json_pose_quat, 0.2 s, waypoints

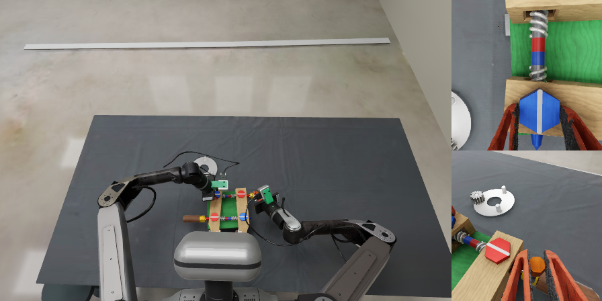R 424 -142 196, 79 42 -45, 46 -89 -3, 12. L 445 36 147, 0 -34 -94, -100 1 -1, 32. Camera 52 -24 1212, 50 1 -87, -1 -100 -2
{"right": {"position": [0.424, -0.142, 0.196], "rotation": [0.135, -0.828, -0.195, -0.508], "gripper": 0.012}, "left": {"position": [0.445, 0.036, 0.147], "rotation": [0.122, 0.691, -0.702, 0.124], "gripper": 0.032}}

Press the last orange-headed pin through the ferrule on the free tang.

{"right": {"position": [0.430, -0.138, 0.188], "rotation": [0.138, -0.806, -0.204, -0.539], "gripper": 0.000}, "left": {"position": [0.445, 0.036, 0.146], "rotation": [0.123, 0.691, -0.701, 0.124], "gripper": 0.000}}
